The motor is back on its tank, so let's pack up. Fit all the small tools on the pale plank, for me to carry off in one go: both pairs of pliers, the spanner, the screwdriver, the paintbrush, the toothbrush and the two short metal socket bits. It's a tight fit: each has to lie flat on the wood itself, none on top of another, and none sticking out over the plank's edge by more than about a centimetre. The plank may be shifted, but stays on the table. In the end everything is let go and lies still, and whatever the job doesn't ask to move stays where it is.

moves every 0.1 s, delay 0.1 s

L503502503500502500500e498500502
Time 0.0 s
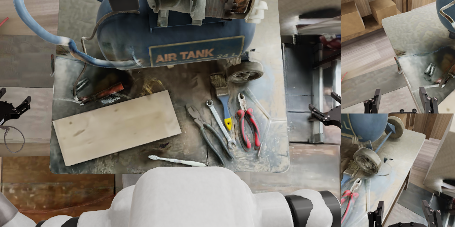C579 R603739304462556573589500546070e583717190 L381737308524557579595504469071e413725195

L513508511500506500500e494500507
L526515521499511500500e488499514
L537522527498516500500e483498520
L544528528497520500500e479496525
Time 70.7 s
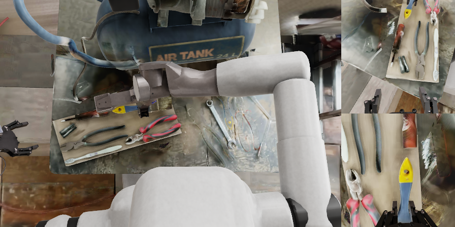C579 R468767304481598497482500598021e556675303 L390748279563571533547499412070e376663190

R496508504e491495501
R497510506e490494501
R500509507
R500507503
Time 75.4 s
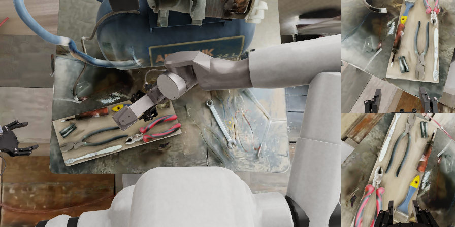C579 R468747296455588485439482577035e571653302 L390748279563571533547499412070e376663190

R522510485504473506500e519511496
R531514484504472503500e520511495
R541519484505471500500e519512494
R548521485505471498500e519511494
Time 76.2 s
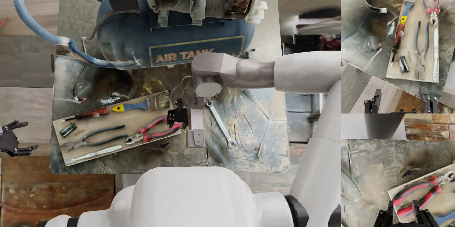C579 R501760287479592467402478500035e585661298 L390748279563571533547499412070e376663190

R558520504505476491500e513508493
R554517507505479491500e512507493
R548514508504483491500e511506494
R539510507503486493500e508505495
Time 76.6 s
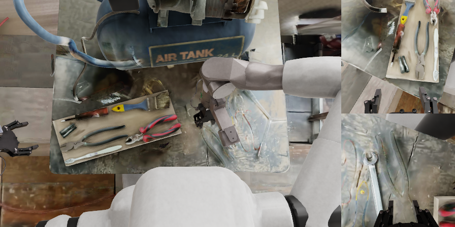C579 R524768290503596472407493465035e590664296 L390748279563571533547499412070e376663190

R529507506502490494500e506503496
R517504503501495496500e504502498
R507502501e502501499
R503501501
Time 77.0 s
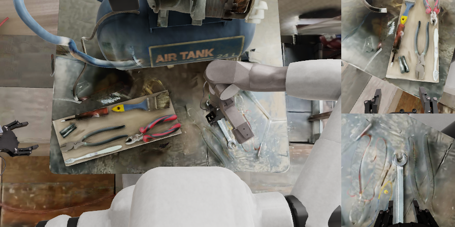C579 R534770292512596476411500454035e592665295 L390748279563571533547499412070e376663190

R502501501
R502501501
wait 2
R502506498
R503511495
R503508495
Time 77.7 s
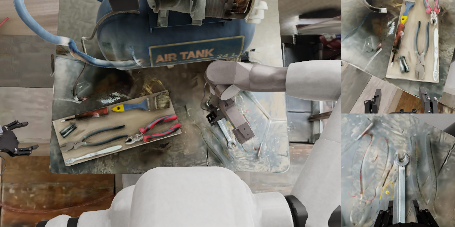C579 R535772292513596476411500454035e592666295 L390748279563571533547499412070e376663190

R502508496500501500491
R501510498500500500491e496500502
R501509497499500500487e495499503
R501506500500500500492
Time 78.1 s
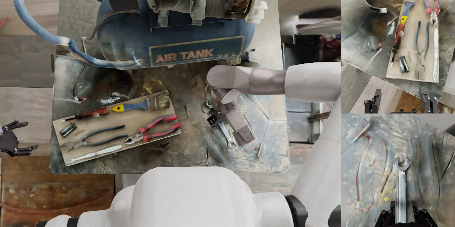C579 R535776291513596475411500454026e592667295 L390748279563571533547499412070e376663190

R499503501501500500490
R499503500500500500493
R500502500500500500482
R501501500500500500485
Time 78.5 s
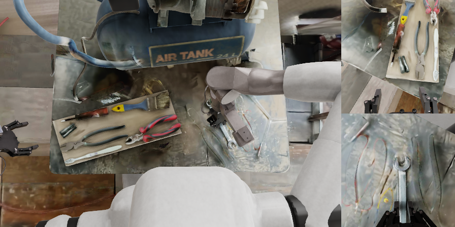C579 R535777291512596475411500454013e591668295 L390748279563571533547499412070e376663190

R500500500500500500489
R500500500500500500489
R500500500500500500489
R500496500
R500491500
R498487500
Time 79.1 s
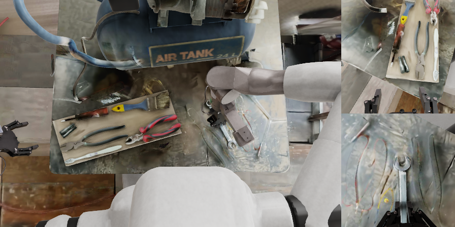C579 R535776291512596475411500455012e591667295 L390748279563571533547499412070e376663190

R496485500501501500490
R495485500
R495485500500502500490
R493485499500503500490
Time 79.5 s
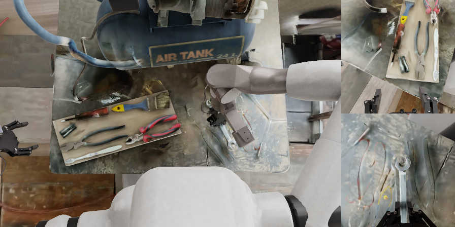C579 R535771290512596475410500456012e592664295 L390748279563571533547499412070e376663190

R492485499501503501490e496484502
R491486499501502501490e494483503
R493486499500502500490
R492486498500503500490
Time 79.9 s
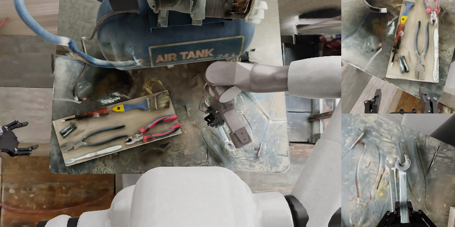C579 R532766289511596475408500460012e591659295 L390748279563571533547499412070e376663190

R492486498501503500490
R493489499
R492490499500502500490
R490489498500503500490e492486503
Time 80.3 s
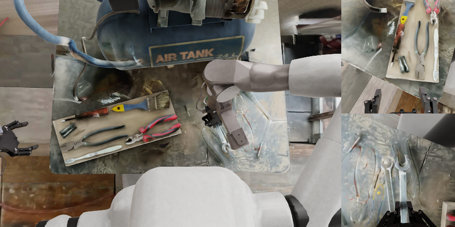C579 R529761288510596474407500465012e590656296 L390748279563571533547499412070e376663190

R489487498501503500490e491484502
R491487497501503500490
R491488497500503500490
R490488497500503500490
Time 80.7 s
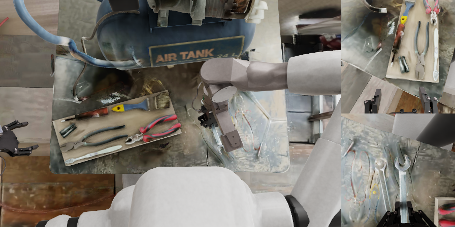C579 R526757287508596474405500470012e588651296 L390748279563571533547499412070e376663190

R489487498501504500490
R493491498e494487500
R497496500e495490500
hold
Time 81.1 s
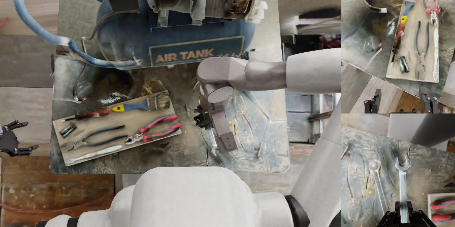C579 R523753286507596474403500474012e586648296 L390748279563571533547499412070e376663190

hold
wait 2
R496500498499501501490e499500501
R485500495497505503490e496501502
R471499492496512506490e493503504
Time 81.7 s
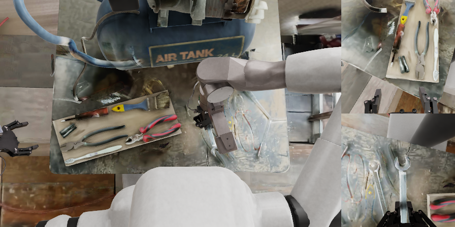C579 R521753285506596473403499476012e585648296 L390748279563571533547499412070e376663190

R456498491495517508490e490505506
R444496492493522510490e486507508
R435495496492526511490e483508509
R430494502492530510490e480509509
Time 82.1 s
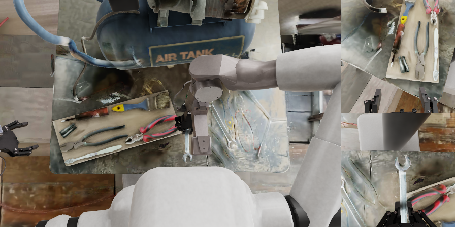C579 R502752281485592465401486505012e581649299 L390748279563571533547499412070e376663190

R428494508493533509490e478511509
R431495515493534507490e477512509
R437498520493535505490e475513508
R445502525494535502490e474514507
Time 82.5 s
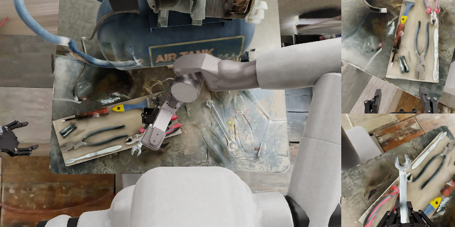C579 R473750285457585470419479554012e572654302 L390748279563571533547499412070e376663190

R457507524495534498490e474515506
R469511522495532495490e475515505
R480515516495528492490e475515503
R489517511496525490490e476514502
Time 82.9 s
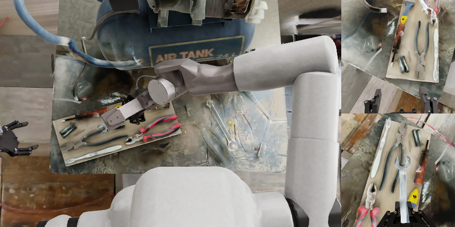C579 R457753295451586488455487588012e562659303 L390748279563571533547499412070e376663190

R495516504496520489490e478513501
R501515499496516488490e480512500
R504513496497513489490e483511500
R505510493497509491490e486509499
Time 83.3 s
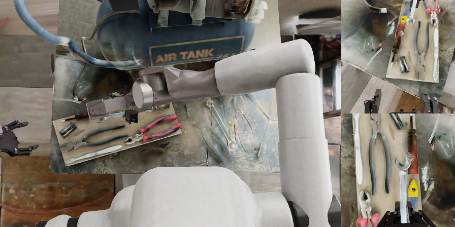C579 R457760297465593497481496598012e554664304 L390748279563571533547499412070e376663190

R504507493498506493490e490507499
R501503496499503496490e494504499
R499500497e497502500
hold
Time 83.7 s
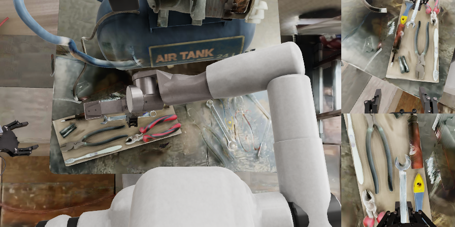C579 R459763296473596497488500599012e550666303 L390748279563571533547499412070e376663190

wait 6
R500506501
R500512501
R501515500
R500515499
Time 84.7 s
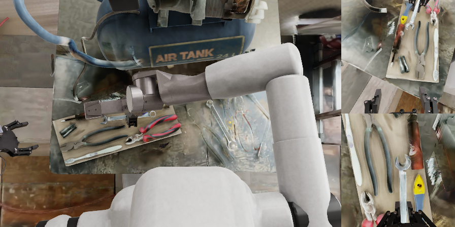C579 R459765296473596497489500599012e549668303 L390748279563571533547499412070e376663190

R500516500
R500511500
R501508499
R500507500
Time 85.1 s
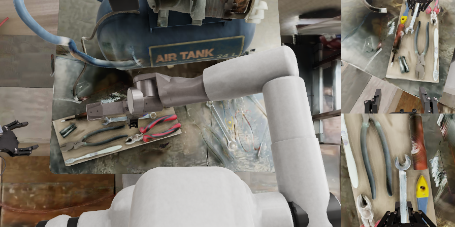C579 R459770296473596497489500599012e548670303 L390748279563571533547499412070e376663190

R501507500e501510499
R500506500e502510499
R500503499500500500514
R500501500500500500508
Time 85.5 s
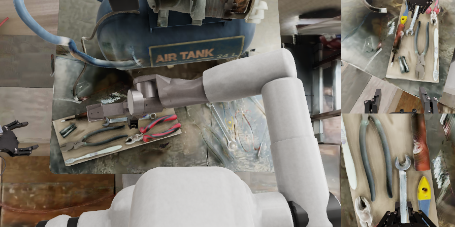C579 R459772295473596497488500599012e549673303 L390748279563571533547499412070e376663190

R500500501500500500506
hold
hold
hold
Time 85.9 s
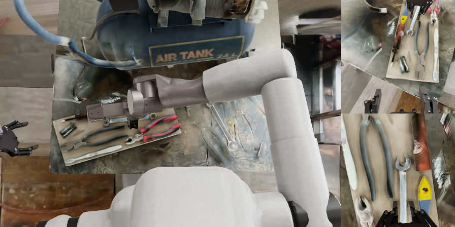C579 R459772295473596496488500599020e549673303 L390748279563571533547499412070e376663190

R500494501
R500488501
R501484500
R502484499
R503485499
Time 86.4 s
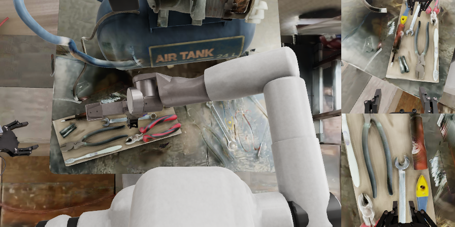C579 R459768295473596496488500599020e550671303 L390748279563571533547499412070e376663190

R502486500
R504487499500500501540
R506486497500500502540
R507486497500500502538
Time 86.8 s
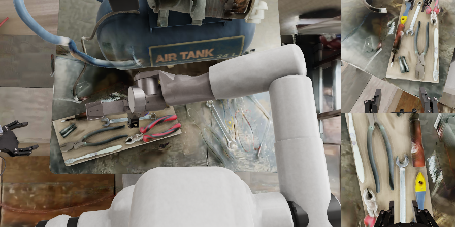C579 R460763295472596496488500599041e553668303 L390748279563571533547499412070e376663190

R507486497500500503519
R507486497500500503508
R507486496e510484500
R505488497500500502500e507483500
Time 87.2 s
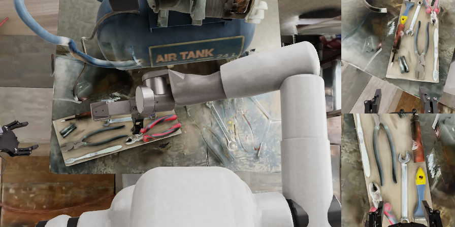C579 R463758293469595496488500599069e558666304 L390748279563571533547499412070e376663190

R508490499501500502500
R511491497500500503500
R511490495499500504500
R510489495500500504500
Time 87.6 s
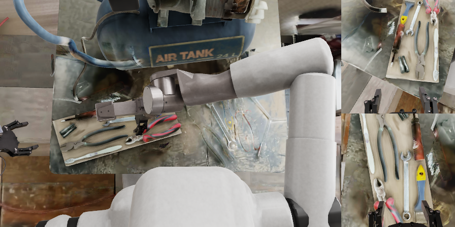C579 R466753292465594496488500599069e563662303 L390748279563571533547499412070e376663190

R510489495500500504500
R509489495500500504500
R510489496500500504500
R507491497500500503500
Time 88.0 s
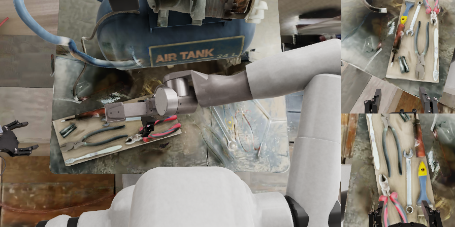C579 R470749290460592495488500599069e571660302 L390748279563571533547499412070e376663190

R504495498
R500498499
hold
hold
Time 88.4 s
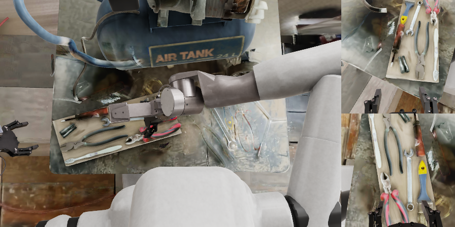C579 R472748290459591495488500599069e575659301 L390748279563571533547499412070e376663190

R506502505e506497498
R524507517501503501500e521491493
R548514530503506502500e540485484
R567517531503506503500e553481474
R575515523501506504500e559481465
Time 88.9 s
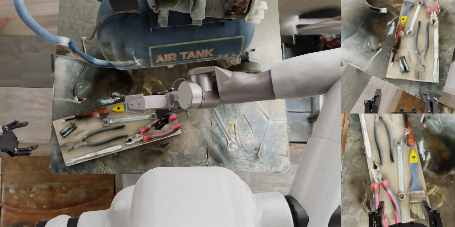C579 R483751298455589499492497600069e585656297 L390748279563571533547499412070e376663190

R572510509498505506500e557485458
R559505495497504508500e550490457
R543501487497503508500e539495462
R524499487498502506500e524498474
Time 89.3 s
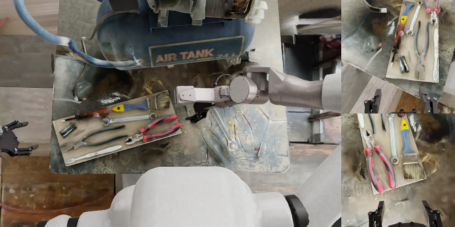C579 R508755301446584500497499600069e605651284 L390748279563571533547499412070e376663190

R510499495e510500489
R502500498
hold
hold
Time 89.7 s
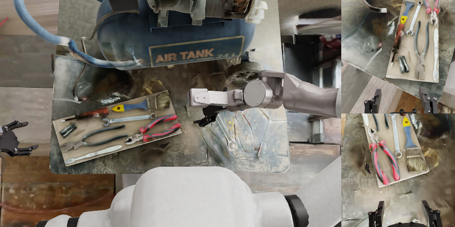C579 R512754299443582500499500600069e611650279 L390748279563571533547499412070e376663190

hold
hold
hold
hold
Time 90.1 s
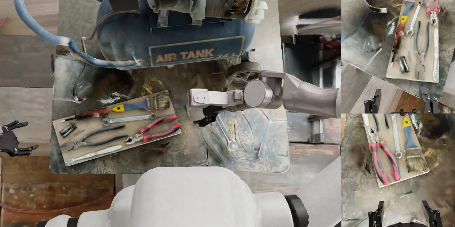C579 R512754299443582500499500600069e611650279 L390748279563571533547499412070e376663190

hold
hold
hold
hold
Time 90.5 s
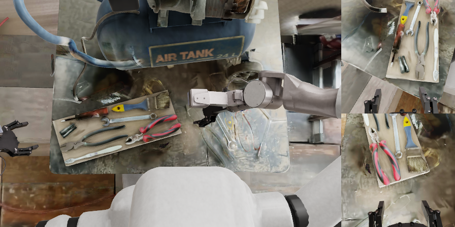C579 R512754299443582499499500600069e611650279 L390748279563571533547499412070e376663190

hold
hold
hold
hold
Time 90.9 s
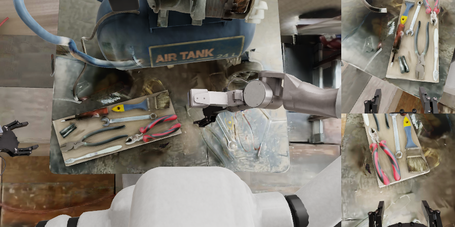C579 R512754299443582499499500600069e611650279 L390748279563571533547499412070e376663190

done
